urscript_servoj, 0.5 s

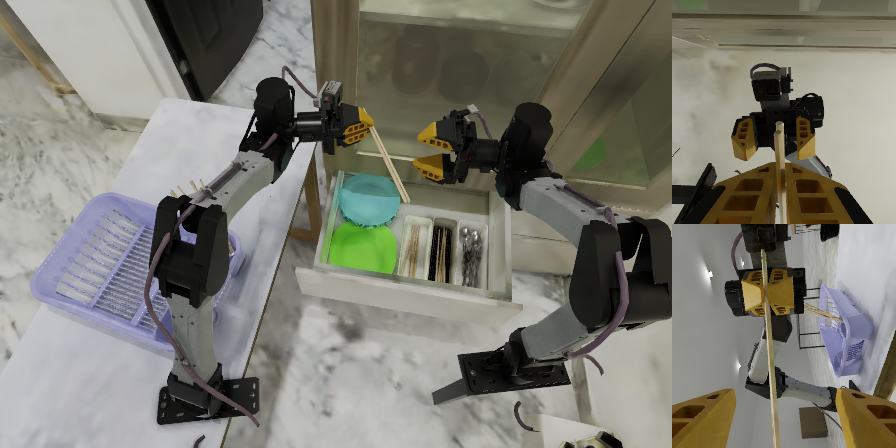R joints -1 92 56 30 -79 88, 368 -148 269, 19 98 -1, -7 0 -100, 62. L joints -24 122 97 25 69 -91, 433 -52 283, -5 -100 -1, 3 -1 100, 3. Camera -87 43 860, 47 -2 -88, -9 -100 -2
servoj([-0.0112, 1.6138, 0.9708, 0.5251, -1.3753, 1.5291]) # right
rq_move(88) # right
servoj([-0.4250, 2.1376, 1.6939, 0.4349, 1.2011, -1.5903]) # left
rq_move(247) # left

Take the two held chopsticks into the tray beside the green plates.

servoj([-0.0094, 1.5765, 0.9795, 0.5247, -1.3730, 1.5207]) # right
rq_move(87) # right
servoj([-0.4284, 2.1729, 1.7418, 0.4242, 1.2430, -1.5910]) # left
rq_move(255) # left
